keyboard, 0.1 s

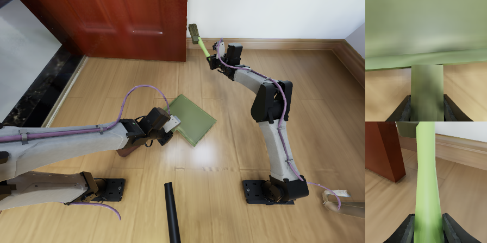R 170 457 650, -46 31 83, 88 2 48, 23. L -68 528 181, 37 88 30, 64 -1 -77, 24. Camera 567, 0 91 42, 100 0 0

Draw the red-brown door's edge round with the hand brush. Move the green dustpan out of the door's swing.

R> x23 L> z36
